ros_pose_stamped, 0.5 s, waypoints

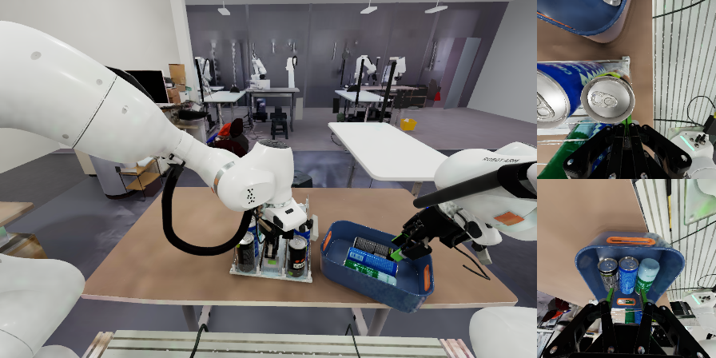R 295 -325 117, 20 38 -90, -88 47 0, 56. L 292 13 73, 0 1 -100, -99 11 0, 1. Camera -155 7 569, 88 3 -47, 3 -100 -1
right_pose: {position: {x: 0.2951, y: -0.3255, z: 0.1168}, orientation: {x: -0.503, y: 0.835, z: 0.114, w: 0.190}}
right_gripper: {position: 0.0562}
left_pose: {position: {x: 0.2925, y: 0.0128, z: 0.0725}, orientation: {x: -0.667, y: 0.745, z: 0.004, w: 0.002}}
left_gripper: {position: 0.0006}

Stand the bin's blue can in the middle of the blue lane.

right_pose: {position: {x: 0.2940, y: -0.3268, z: 0.1098}, orientation: {x: -0.499, y: 0.837, z: 0.116, w: 0.192}}
right_gripper: {position: 0.0564}
left_pose: {position: {x: 0.3544, y: 0.0061, z: 0.0684}, orientation: {x: -0.667, y: 0.745, z: 0.003, w: 0.002}}
left_gripper: {position: 0.0000}
